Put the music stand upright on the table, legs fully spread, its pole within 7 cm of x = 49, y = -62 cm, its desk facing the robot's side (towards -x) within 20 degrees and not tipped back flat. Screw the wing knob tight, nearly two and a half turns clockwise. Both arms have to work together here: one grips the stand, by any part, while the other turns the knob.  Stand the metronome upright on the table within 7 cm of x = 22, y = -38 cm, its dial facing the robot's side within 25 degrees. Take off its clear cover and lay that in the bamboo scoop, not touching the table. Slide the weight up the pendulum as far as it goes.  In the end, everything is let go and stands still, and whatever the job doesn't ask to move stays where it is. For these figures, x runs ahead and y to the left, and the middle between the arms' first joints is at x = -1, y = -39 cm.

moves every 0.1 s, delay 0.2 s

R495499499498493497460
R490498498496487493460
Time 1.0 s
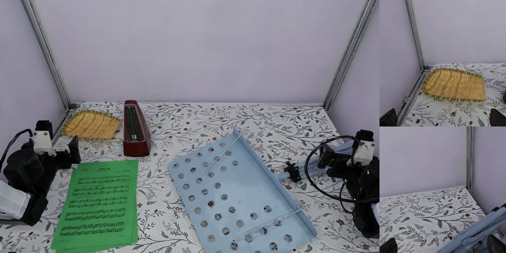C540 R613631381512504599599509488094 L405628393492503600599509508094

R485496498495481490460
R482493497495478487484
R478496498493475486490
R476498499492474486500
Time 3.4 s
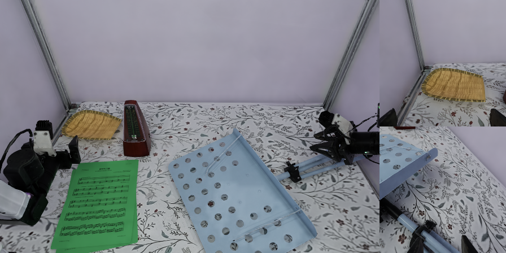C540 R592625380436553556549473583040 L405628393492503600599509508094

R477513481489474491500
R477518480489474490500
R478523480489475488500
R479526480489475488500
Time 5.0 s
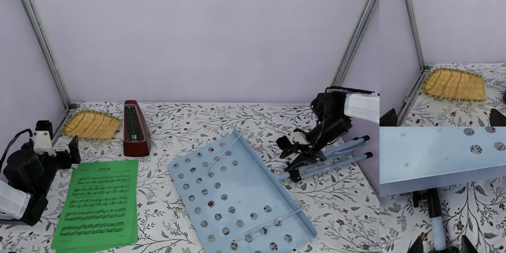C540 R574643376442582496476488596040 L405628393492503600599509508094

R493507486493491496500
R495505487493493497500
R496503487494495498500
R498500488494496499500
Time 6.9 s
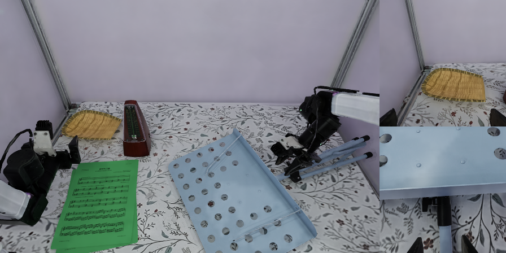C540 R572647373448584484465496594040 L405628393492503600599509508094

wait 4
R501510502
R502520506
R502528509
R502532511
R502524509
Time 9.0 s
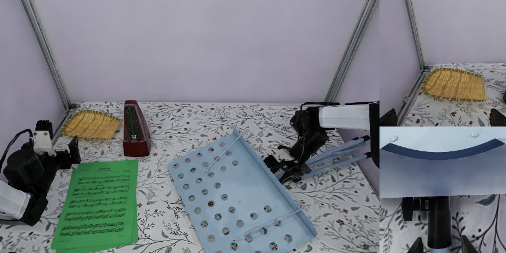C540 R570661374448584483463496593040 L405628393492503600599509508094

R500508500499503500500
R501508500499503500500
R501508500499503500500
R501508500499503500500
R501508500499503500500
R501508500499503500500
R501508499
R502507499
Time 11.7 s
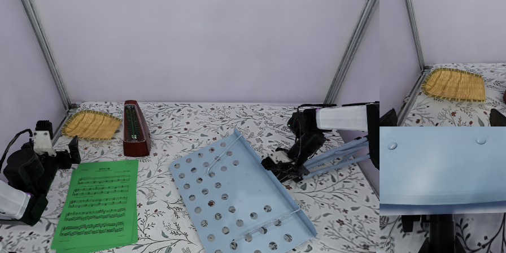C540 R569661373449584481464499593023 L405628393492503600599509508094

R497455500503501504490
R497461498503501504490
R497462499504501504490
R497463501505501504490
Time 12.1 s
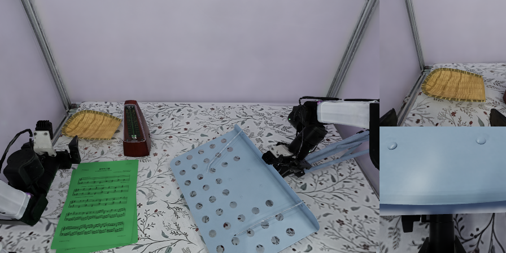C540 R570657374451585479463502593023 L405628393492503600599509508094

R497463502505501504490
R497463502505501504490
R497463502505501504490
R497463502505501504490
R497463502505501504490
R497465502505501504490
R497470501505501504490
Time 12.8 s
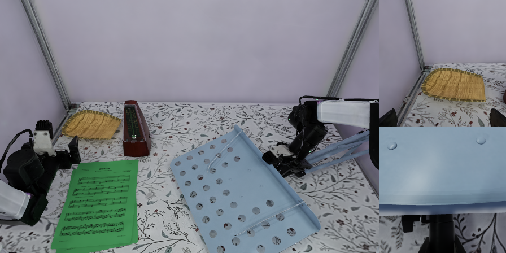C540 R570656374451585479463502593023 L405628393492503600599509508094

R497480500503501504490
R497492499501501503490
R497500500499501503490
R497503502499501503490
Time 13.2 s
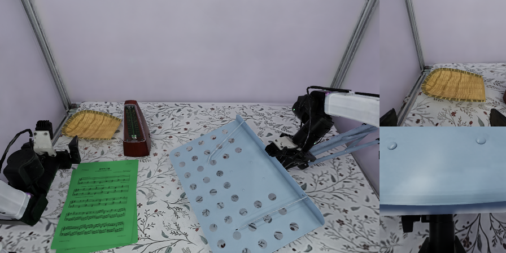C540 R569648374450585483463497593023 L405628393492503600599509508094

R497503502499501503490
R494488506502503504490 L500500500500500500460
R490474511504505505490 L500500500500500500460
R487461515506507506490 L500500500500500500460
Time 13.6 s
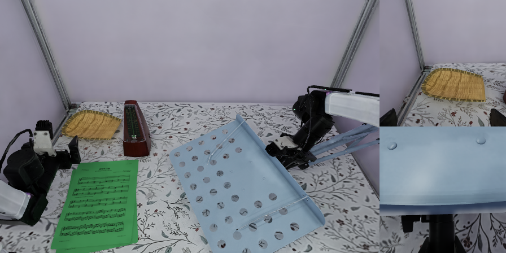C540 R569647373450585483463497593023 L405628393492503600599509508088

R484452518509508507490 L500500500500500500477
R483449519511509508490 L500500500500500500483
R482450519512510509490 L500500500500500500494
R480453520513510510490
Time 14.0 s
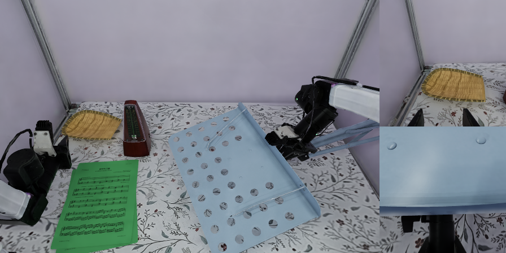C540 R568638377447584490469492595023 L405628393492503600599509508036

R477455522515510511490
R475454527518510513490
R473451532522510515490
R472449536524510516490
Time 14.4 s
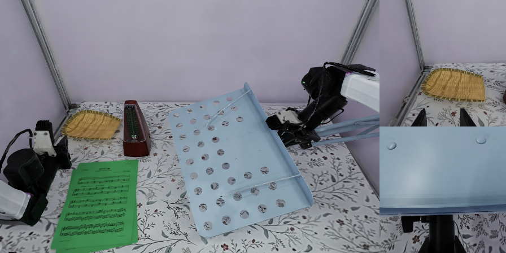C540 R566625379444583502480484597023 L405628393492503600599509508033

R472448537525510517490
R473451536525509518490
R474454535524508519490
R476456535524507519490
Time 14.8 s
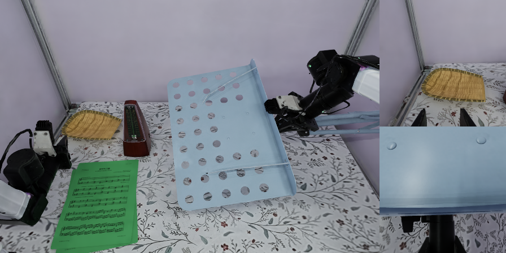C540 R562613383440577520492469595023 L405628393492503600599509508033

R476454536525506519490
R476452536527506518490
R476448535528505518490
R477445534529505518490
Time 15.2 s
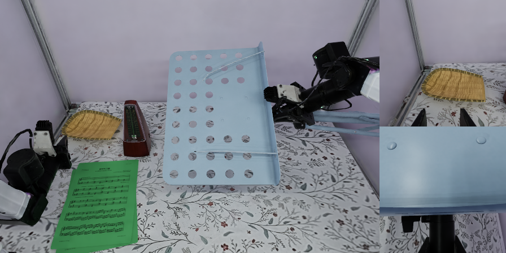C540 R559606387436569533505460592023 L405628393492503600599509508033

R478442535530505518490
R480440535531506519490
R480438535532506518490
R481435535533507518490
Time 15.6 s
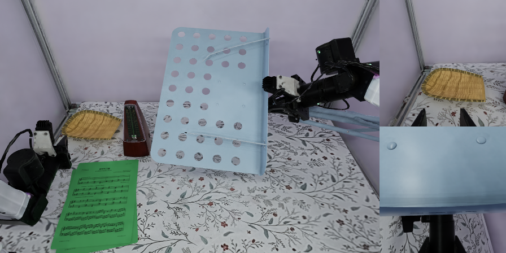C540 R555599390432559544516453587023 L405628393492503600599509508033

R482431535534507518490
R484429535535509518490 L514499495498505499500
R487427534536510518490 L529499490495511499500
R488427533536512519490 L542498485493515498500
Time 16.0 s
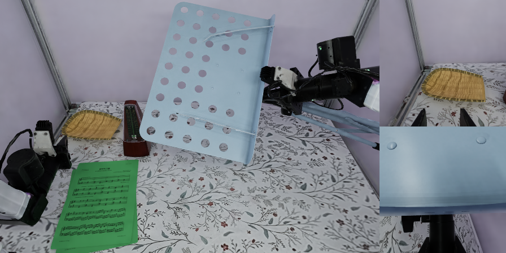C540 R552594393429548551524448582023 L405628393492503600599509508033

R489426531536512519490 L550497482492519497500
R491425529535513521490 L552503481490520496500
R493423527535513522490 L553511480487521497500
R495423525535514523490 L557514480486522497500
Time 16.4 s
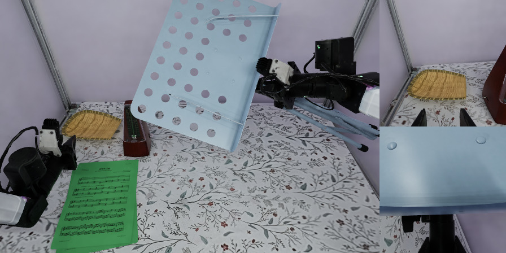C540 R548588397429535561535443574023 L416624389504505600600508495033

R496423523534515524490 L560512480486523497500
R497424521534516526490 L564508482489523497500
R497424520533516527490 L566502485491522497500
R499424519533517529490 L570496489495522496500
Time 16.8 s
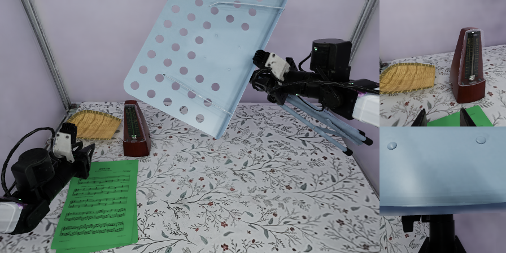C540 R545583401432523569547442566023 L432627383525516595596505474033

R501424519533518530490 L572493491497521496500
R501426519533518531490 L573495496499520497500
R503430519532519533490 L574493499501519497500
R504433518531520534490 L573489508504517496500
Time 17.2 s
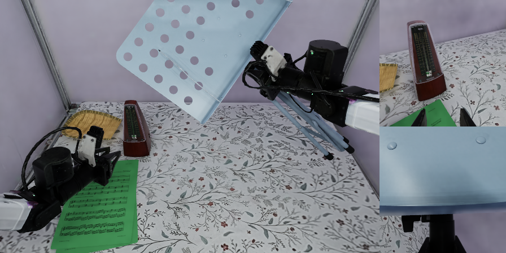C540 R542577404437508577561444556023 L452629378546523586588502453033

R506433516530521536490 L572484515507515495500
R509430513531522538490 L570482526509512495500
R511425510532523540490 L568481532510509496500
R515418506533523542490 L566482540510507497500
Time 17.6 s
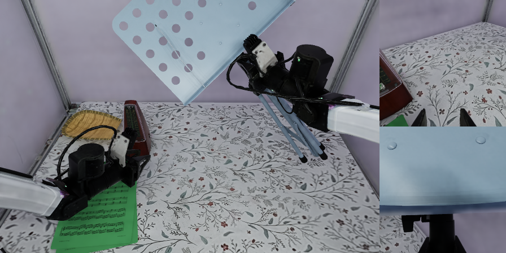C540 R538574409446495584574450545023 L473633379559526577579502439033

R518410503535524544490 L564483544511506499500
R521404498536523546490 L562486546511505500500
R524402494537523547490 L560490546510504502500
R526407490536523548490 L560494545509504503500
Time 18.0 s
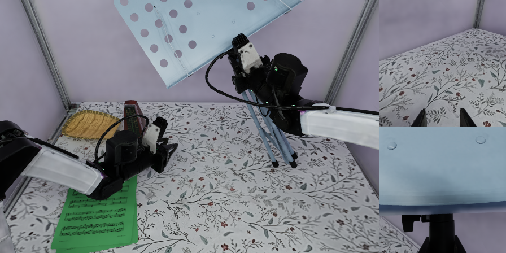C540 R534575415459485590585458532023 L491633390564522574575503434033

R527415487535522548490 L560498544508503504500
R530430483530517541490 L542499529506503504500
R532444480525513533490 L524501513503502504500
R533456477521509526490 L508500501502501504500
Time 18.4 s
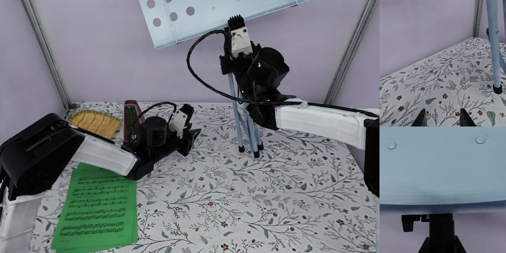C540 R531560420483462591597477509023 L511631407566515573573509432033

R530461479520507522490 L505494499
R526462479520505521490 L506492499
R524463479520504520490 L506491499
R523463479519504519490 L506491500
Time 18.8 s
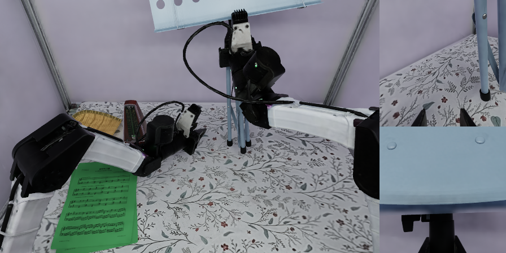C540 R533557420492457590599485501023 L514634409566518573572512432033

R523464479519504519490 L506491500
R522464479519504519490 L506491500
R522464479519504519490 L506491500
R522464479519503519490 L506491500
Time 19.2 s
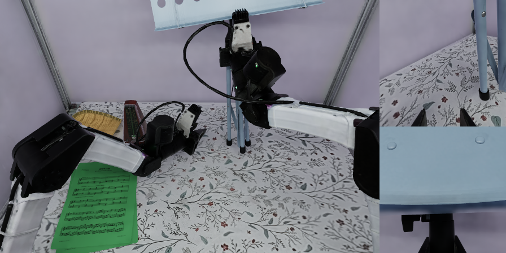C540 R533557420493457590599486501023 L514634409566518573572512432033

R522464479519503519490 L505491500
R521464479519503518490 L504493500
R521464479519503518490 L501497500
R521464479519503518490 L500498501
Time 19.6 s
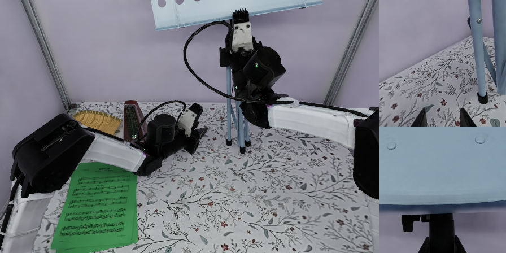C540 R534557420493457590599486501023 L515632408567516573572513431033

R521464479519503518490 L500498501
R521464479519503518490 L500498501
R521464479519503518490 L500498501
R519466479519502517490 L500498500
R517468479517501515490 L500498500
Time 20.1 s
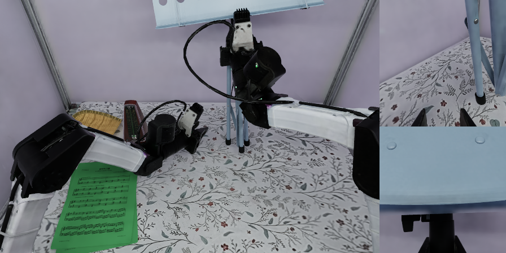C540 R535556420496455589599488499023 L515632408567516573571514431033

R515470480516500513490
R513472481515500512490
R512472481515500512490
R512472481515500512490
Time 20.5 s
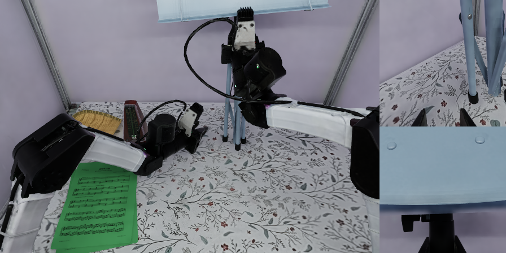C540 R536555420499453588600492497023 L515632408567516573572514432033

R512473481515500511490
R511474481515499511490
R511474481515499511490
R511475481515499511490
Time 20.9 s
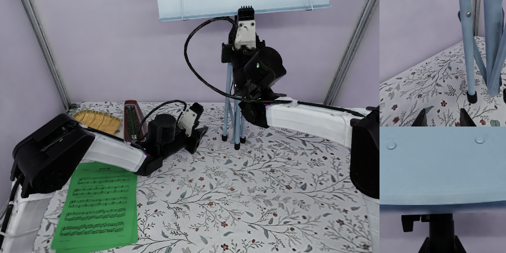C540 R536554420500452588600492496023 L515632408567516573572514432033

R511475481515499511490
R511475481514499510490
R510475482514499510490
R510476482514499510490
R510476482514499510490
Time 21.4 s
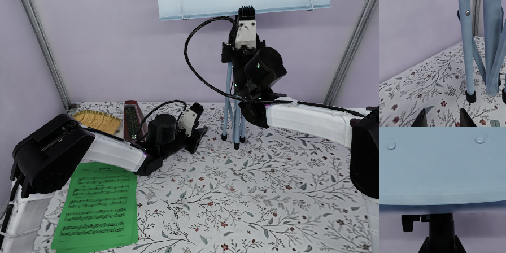C540 R537554420500452588600493496023 L515632408567516573572514432033

R510476482514499510490
R510476482514499510490
R510476482514499510490
R510476482514499510490
R510478483513499509490
R509480484512499508490
R508482486510499507490
R507484487509499507490
